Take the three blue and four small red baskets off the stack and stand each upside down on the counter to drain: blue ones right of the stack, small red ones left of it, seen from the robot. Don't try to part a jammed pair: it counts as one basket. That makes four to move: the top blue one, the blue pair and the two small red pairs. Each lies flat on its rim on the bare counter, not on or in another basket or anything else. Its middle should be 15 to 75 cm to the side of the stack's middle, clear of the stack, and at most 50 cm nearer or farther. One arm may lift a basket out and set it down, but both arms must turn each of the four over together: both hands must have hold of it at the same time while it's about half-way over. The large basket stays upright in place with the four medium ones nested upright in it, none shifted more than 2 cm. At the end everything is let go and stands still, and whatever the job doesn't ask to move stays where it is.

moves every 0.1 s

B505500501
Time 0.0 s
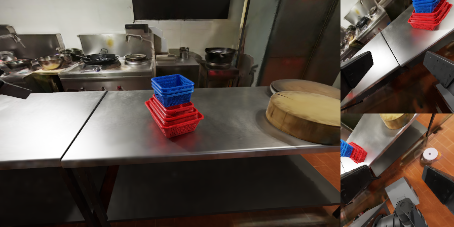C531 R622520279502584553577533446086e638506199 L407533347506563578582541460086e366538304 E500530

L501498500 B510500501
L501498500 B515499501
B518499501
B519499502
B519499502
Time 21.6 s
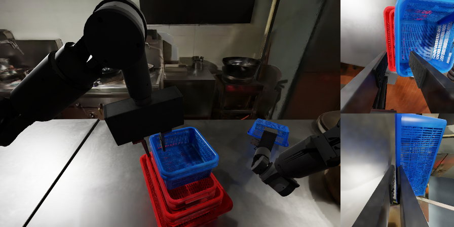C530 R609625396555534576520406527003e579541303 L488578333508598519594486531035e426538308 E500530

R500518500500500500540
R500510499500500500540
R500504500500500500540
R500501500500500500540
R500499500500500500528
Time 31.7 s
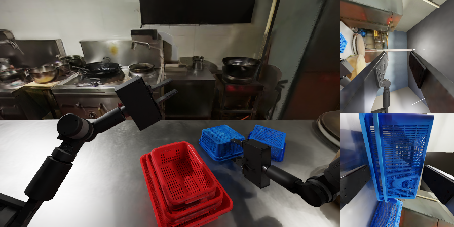C530 R568629387468531590489405529086e605540303 L502549379587465534464407497035e402607301 E500530

hold
hold
R504496491
R507493483
R511484474
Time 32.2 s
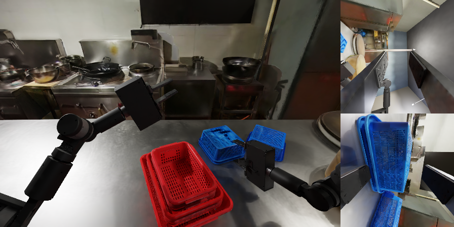C530 R570626382467530590489405528086e607536301 L502549379587465534464407497035e402607301 E500530

R514474467
R510463474498501501500
R506456481496502502500
R498464486490506506495
R491475489484509510495
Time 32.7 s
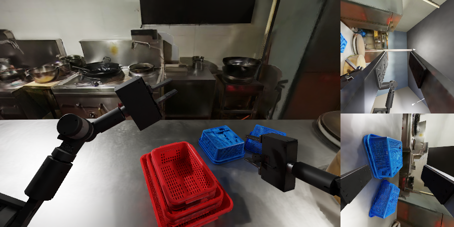C530 R573610370470537588496407537083e613518289 L502549379587465534464407497035e402607301 E500530

R486485490479512512483
R484492490475514513484
R482494488475514514481
R481494488475514514484
R479494486475515513481
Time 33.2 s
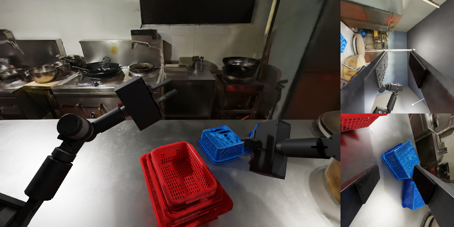C530 R564606364477566571532436570054e610503276 L502549379587465534464407497035e402607301 E500530

R477493484476517512484
R475492482476518511487
R473491481477518510490
R470490479478519509500
R469490477478520508500
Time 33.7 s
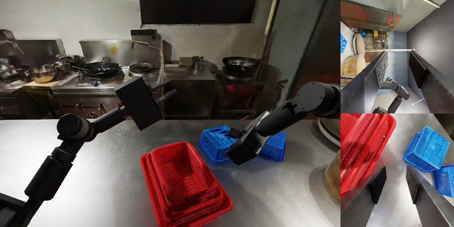C530 R548601353480589541572485567032e585496269 L502549379587465534464407497035e402607301 E500530

R468490475478521506500
R466490474478521504500e455510497
R469490476481518503500e466511501
R473491478484516502500
R482495485489510501500
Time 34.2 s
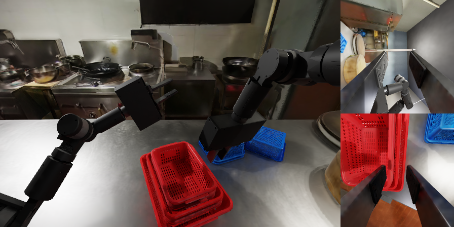C530 R531596342482597516592511538031e567501269 L502549379587465534464407497035e402607301 E500530

R488497490494505500500
R495499495497503500500
Re506499504
Re506498503
hold
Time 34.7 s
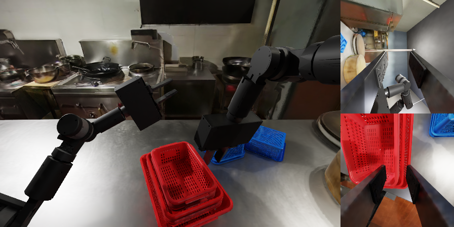C530 R529596340482598512593513534031e567502270 L502549379587465534464407497035e402607301 E500530

hold
hold
R498506501
R496513502
R494523502500499500500
R492531502
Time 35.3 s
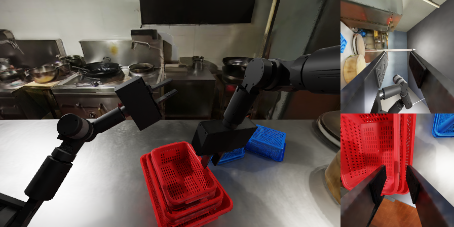C530 R527603342482597513593513534031e566504273 L502549379587465534464407497035e402607301 E500530

R494527502e504508515
R495521502e507506514
R498512501500499500469
R499505500500499500469
R500501500500499500490
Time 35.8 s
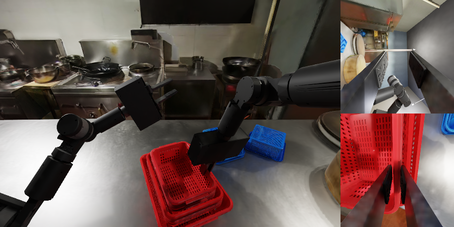C530 R526611342481597512593513535011e567507277 L502549379587465534464407497035e402607301 E500530

R500500500500500500490
R500500500500500500490
hold
R500494501 L497500499502499501500
R500488500 L495501497504498502500
R500475500 L492501493508496504500
R500463501 L488502491512494505500
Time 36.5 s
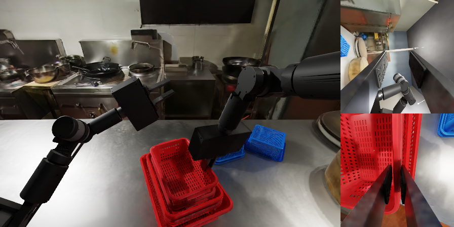C530 R526603342482598512593513536011e568505275 L499549377587465534468406486035e399608300 E500530

R498461505503503504490e513486490 L484504489515493506500
R497463509505506507490e517485490 L482504488516493507500
R496468517508510511490 L482504488516493507500
R493474523510513515490 L482504487517493508500
R491478528512515518490 L482505487516492508500
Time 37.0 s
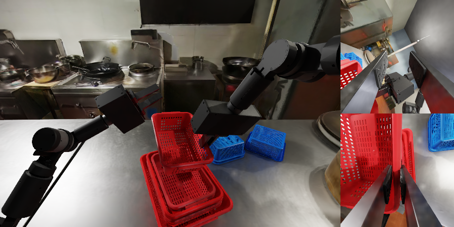C530 R523587351467589530594527523011e577498269 L489551370587464535484414452035e391614294 E500530

R491480530513517520490 L482504487516492507500
R492480531513518520490 L482504487517493507500
R492481530513517520490 L482504487517493507500
R492481529513517520490 L483505488516492507500
R493481530513518520490 L484505489516492507500
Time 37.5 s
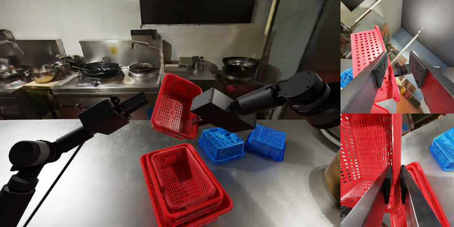C530 R519576368454561565582557505011e593498273 L479553364586463536503434425035e384618288 E500530

R493481531513518520490 L490505496515491507500
R494483530512517520490 L496506503514490507500
R493483530512516520490 L505507512514489507500
R493483530513517520490e493544538 L513508520514488506500
R494485525512515517490e484537529 L515508521512489505500
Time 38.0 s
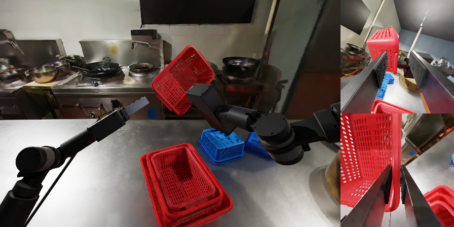C530 R516566384464524590557582500011e603518294 L480557369582462543527460413035e387621286 E500530

R494489520510512515490 L515507520509491504500
R495491514507508509490 L511504514506494503500
R496495507503504505490 L507502508503496501500
R498497503501502503490 L503500503
hold
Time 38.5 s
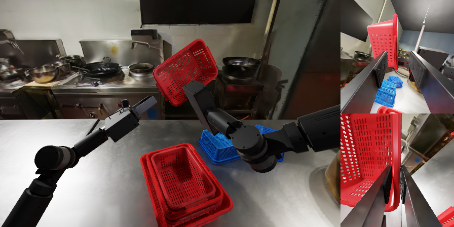C530 R515563389472512595546589503011e596526300 L484559374579461547536468412035e393621287 E500530

hold
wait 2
L505498503
L509496506
L515491511501501500500
L521489516
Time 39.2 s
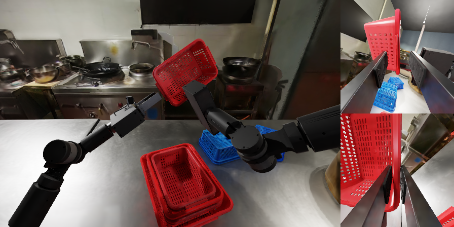C530 R515563389472512595546589503011e596526300 L489557379579461547536469412035e397618290 E500530

L519489513
L515491509
L508495504500501500466
L503498501500501500466
L501499501500500500489
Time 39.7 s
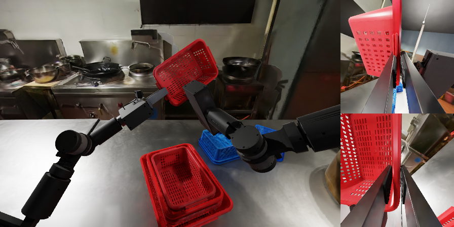C530 R515563390472512595545589502011e596527300 L495554381580461546535468412006e402615294 E500530

hold
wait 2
R499499502503498502490 L500499500503499501496
R497500504506497503490 L500499500506497503496
R495500509512494507490 L500500500512494507496
R492500511517491511490 L500499500517491511496
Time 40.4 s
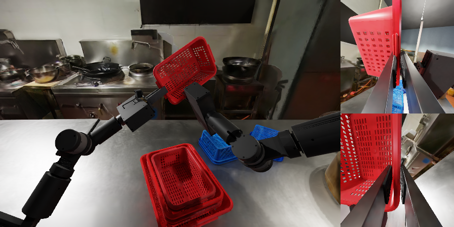C530 R513562393465495593538591519011e597535303 L494553382579459545543485411006e402615294 E500530

R492501512518490512490 L500499500518490512496
R490499511520489512490 L500499500519490512496
R490498511519490512490 L500499500519490512496
R490497510518491511490 L500499499518491512496
R492498505513493508524 L500500500512494508496
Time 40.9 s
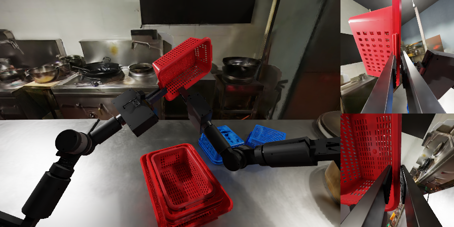C530 R509561399454458578514583553011e593557308 L494553382579460546557524422006e402614295 E500530

R494498502508496505524 L501500500507496504496
R496499501503498502509 L500499500504498502496
hold
hold
hold
R506505492 L499500500
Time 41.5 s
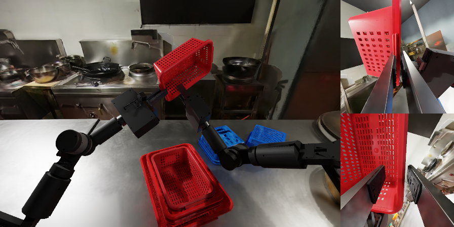C530 R507560398453450573508580560034e590561308 L495554382580460546558531425006e401614294 E500530

R511511485 L498501500500499501496
R515517477497499495500 L487508504500497506496
R517520470494498490500 L477515507500495510496
R514516473489497483500 L462524512501491516496
R507513477485496477500 L451531515502489521496
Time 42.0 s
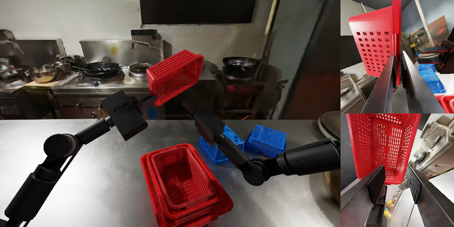C530 R512570384442471576523584549034e605549305 L483562385581475553558543431006e390614294 E500530

R506511477484495474500 L445534517503488523496
R505512477484494473500 L443535517503488524496
R506511476485494473493 L442535516503488524496
R507513475486494472493 L442535516504488524496
R508514474486493472490 L442534515505489524496
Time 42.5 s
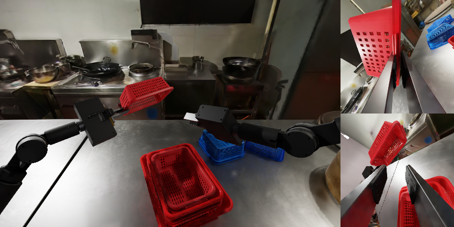C530 R515579371433529569561574528026e614519291 L452582396572505569545573448006e370610289 E500530

R509515473486493471491 L442534515505489524496
R510517471487493471494e488471479 L442534515505489525496
R509518470487493471500 L442534514505490525496
R511520470488492471500 L442534514506491525496
R512520468488491472500 L442534514506491525496
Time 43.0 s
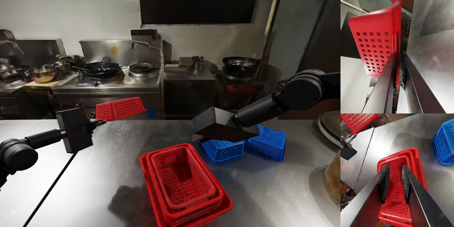C530 R521590355456577546590538523019e606506282 L421601405550525583513593465006e358608283 E500530

R514521468487491472500 L449535512506492522496
R514523466487491471500e452492495 L456537510505494520496
R511525473487492475500e449500501 L470540506503496513496
R508526480486493479500 L482542503502498507496
R504528489484495484500 L491537501501499504496
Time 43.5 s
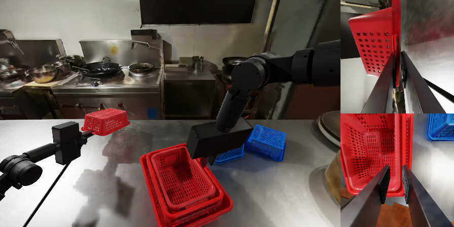C530 R526602342491598517594503533018e584508286 L403622409535529589490596473006e355610278 E500530

R500528497483498489500 L498532500e508511495
R498521500488500494500 L501521500500500500540e507508497
R497514500492500497500 L501511500500500499540
R499506500496500498500 L500505500500500500540
R499502498 L500501499500500500540
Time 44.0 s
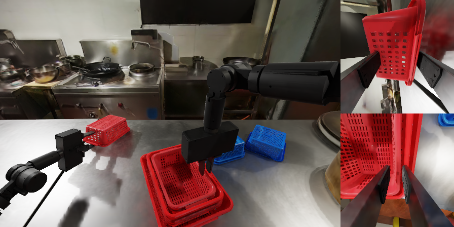C530 R526610342500600501594500534018e573521294 L403629410535528589490596474070e357613276 E500530

L500500500500500500526
L499501500499500500506
hold
hold
hold
R501503500
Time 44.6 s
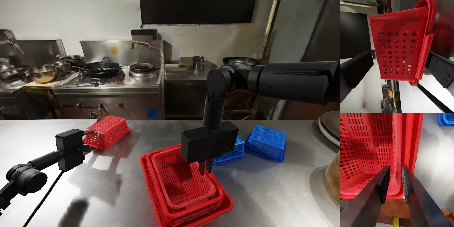C530 R526611342500600501594500534018e573521294 L403629410535528589490596474085e357613276 E500530

R501506500500499500500
R501507501
R501509500
R501507500
R501504500
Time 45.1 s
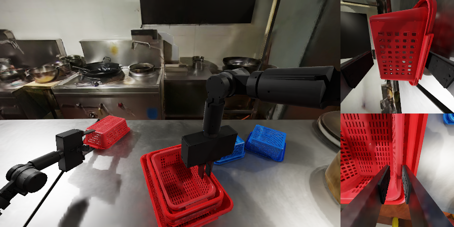C530 R526614341499600500594500535018e573522295 L403629410535529589490596473085e357613276 E500530

R500501500501500500482
R500500500501500500482
R500500500500500500491
R500500500500500500491
R500500500500500500491
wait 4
R500494500 L498497492
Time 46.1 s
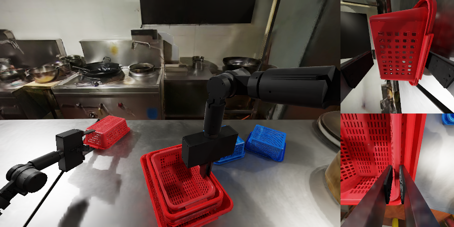C530 R526614342500600501594500534010e573522294 L403629409535529589490596473085e356613275 E500530

R500489500 L495494484
R500477500 L490487474
R500467500 L487479466
R499460501 L491468472500500499500
R499457501 L496459479499500498500
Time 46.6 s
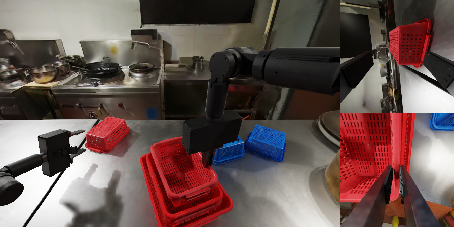C530 R527601342500600501594500534010e572518292 L399620396536529589490596473085e348611266 E500530

R498462503502502502491 L509461485497501493500
R497467506503504504491 L519467489496502488500
R496475511505507508491 L530473492494503483488
R496482514506509510491 L538479493492504480488
R496485517508510511491 L540481493492504479485
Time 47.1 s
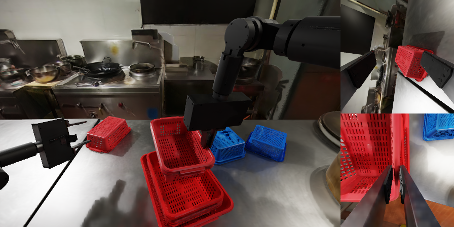C530 R525586346490599509596507525010e576512288 L410603390546528584513592462076e348608269 E500530

R495488518509510513491 L540481493492504479487
R495488519509510513491 L540481493491504479485
R495488519508511513491e520486489 L539481493491505479488
R495489519508511513491e517487488 L538481493492505479486
R495489519509512513491 L537481494492505479488
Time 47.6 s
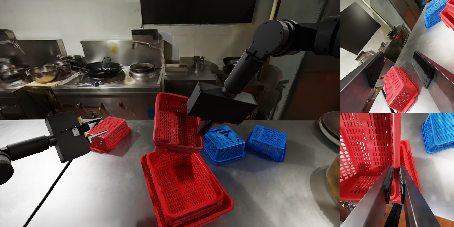C530 R522580356472591529596527508010e588504282 L432592385563520575543571445048e355611276 E500530

R495488518509511512491 L536481494492506479500
R496488518508510512491 L536480494491506479500
R495488519508511513491 L535480494491506479500
R495488520509511513491 L535480494492506479500
R495489519509511512491 L534480495492507479500e516504509
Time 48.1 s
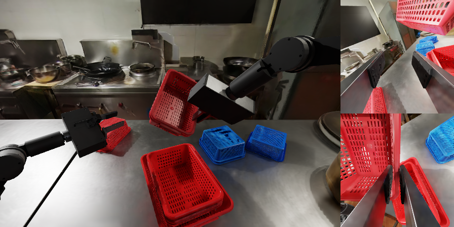C530 R519574368460574554586551494010e595501278 L453581381577503564559535428045e367615282 E500530

R496488518509511512491 L533480495492508480500e517504509
R496488518509510513491 L531479495492507480500
R495488519509511513491 L531479495492507479500
R495488519508511512491 L531480496492508479500
R495489518508510512491 L530479496491509479500
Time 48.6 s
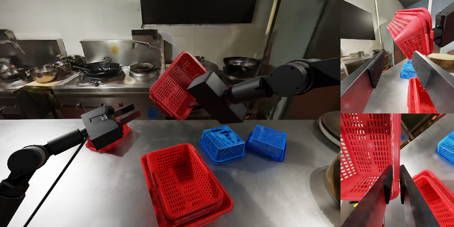C530 R517568378458553574569572488010e591499275 L470570378582482554554499416045e379618285 E500530

R495489518509511512491 L529479495492509479500
R495488518509511512491 L529479495492508480500
R496490515508509510491 L525482496493507483500
R496492512506507508491 L521485497495506485500
R497494508504505505491e489504502 L514490498496504490500
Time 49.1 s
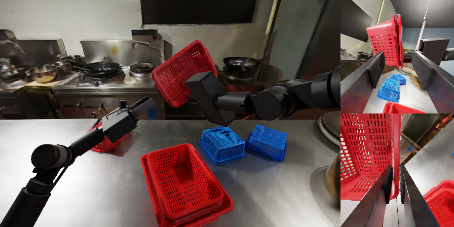C530 R515563386463534587552584489010e577499273 L483560375580463547538472412045e392621287 E500530

R498497505503503503491e496503503 L508494498497502494500
R500499502501502503491 L503497500499501497500
R500499500
hold
hold
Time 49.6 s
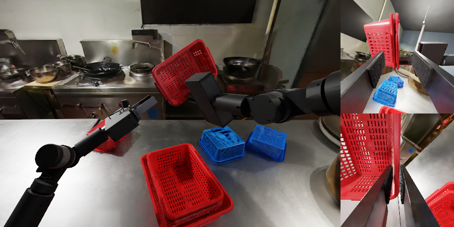C530 R515563387464532588550586489010e576500273 L484559375579461547536469412045e395621287 E500530

hold
L504497503
L508495507
L514491512499500500500
L520488516498501500500
L518488513
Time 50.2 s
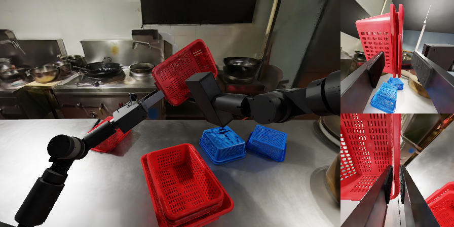C530 R515563387464531588550586489010e576500273 L491555381580461547536467412045e400617292 E500530

L514490509
L508495505500500500460
L504498502500500500460
L501499501500500500481
L500499500500500500486
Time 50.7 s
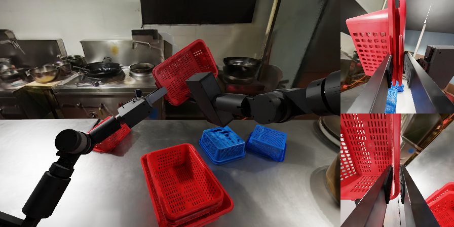C530 R515563387465531588550586489010e577501275 L494554383580462547536467413015e403615294 E500530

L500500500500500500486
L500499500500500500486
R499500502503498502491 L500499500503498502490
R498500505505497504491 L500499500506497504490
R495501509511494508491 L500499500512494508490
R493503512517491511491 L500498500517491511490
R493504513518490512491 L500499499519491512490
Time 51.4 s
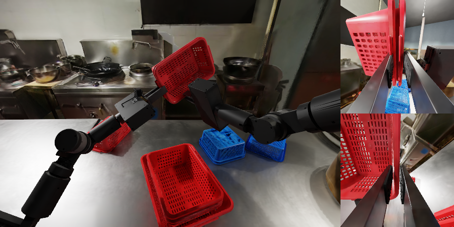C530 R513563392452507588538591514010e584512288 L493553383579461547548492413015e402614295 E500530

R491502513519490513491 L500499499519491513490
R491500512519490513491e507555537 L500498499519490512490
R491500511517491512491e501556530 L499498499518491512490
R494501507512494508491 L500500499512494509490
R495501504508496505491 L501500499508496505490
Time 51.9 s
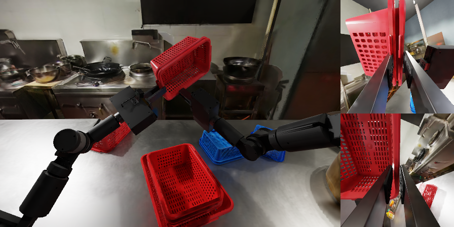C530 R509562397441471576517587546010e587536303 L493552383579461547559528424015e401614295 E500530

R497500502504497503491 L500500500504498502490
hold
hold
hold
R506503492499500500526
R512506485500500500526 L499501500
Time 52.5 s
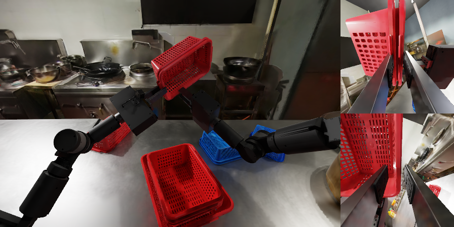C530 R510563395440468574514586548030e588538304 L493553382580462547559530425015e399614295 E500530

R522509477500500500510 L489509499502499506490
R529513469 L480517498504498511490
R523510476 L467527498506496516490
R516507485 L457535496508495521490
R508503492 L451541496510495524490
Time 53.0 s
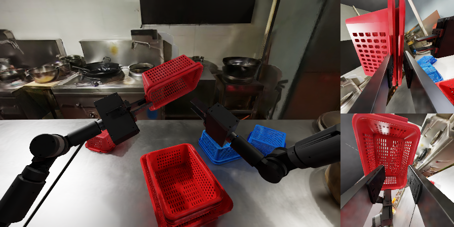C530 R520568383440469574514586548035e595536303 L478566381586479547550555433015e384614292 E500530

R502500499 L450542495510495525490
L449542494511495525490
L448542494513496525490
L448541493513497525490
L449541492513497525490
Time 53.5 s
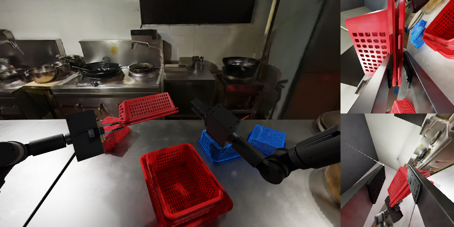C530 R520568383440469574515586548035e595536303 L451590378585507552519588456015e362612281 E500530

L449541492514498525490
L449540492514499525490
L456541493512499521490
L463542493511499518490
L475543495507500512490
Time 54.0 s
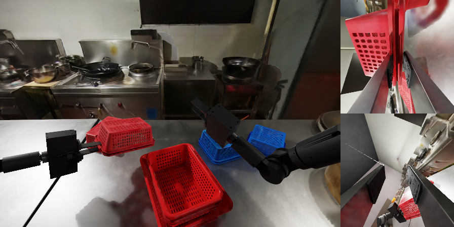C530 R520568383440469574514586548035e595536303 L427613375578526557482597481015e350611268 E500530

L485543497504500507490
L494536498501500503490
L499530499
L500518500500500500540
L500509501500499500540
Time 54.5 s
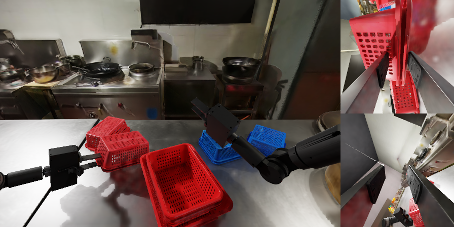C530 R520568383440469574514586548035e595536303 L424628374577528558478596483030e351614264 E500530

L500504500500499500540
L500501500500500499533
L500500500500500500520
hold
hold
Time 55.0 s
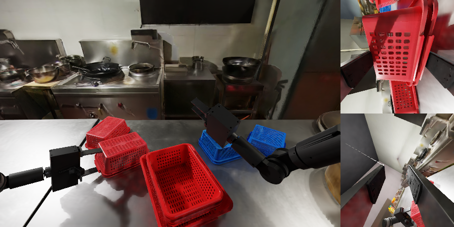C530 R520568383440469574514586548035e595536303 L424628374576528558478596483086e351614263 E500530

hold
L492497495
L486495489
L477486482
L471477476
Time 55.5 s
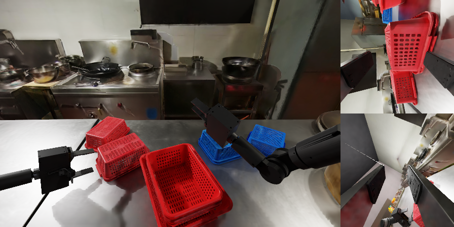C530 R520568383440469574514586548035e595536303 L417624369576527559478596483086e346611258 E500530

L475466481
L484460487
L490469493
L494480496
L498490498
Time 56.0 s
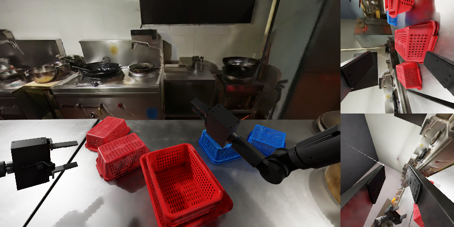C530 R520568383440469574514586548035e595536303 L410609364576527559479596483086e339604254 E500530

L500497500
L500500500
hold
hold
hold
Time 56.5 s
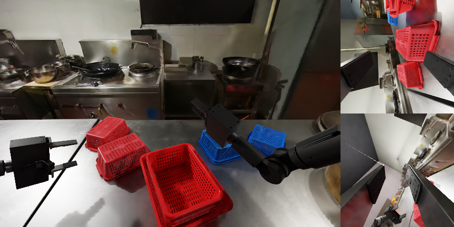C530 R520568383440469574514586548035e595536303 L410608364576527559479596483086e339603254 E500530

hold
hold
hold
hold
hold
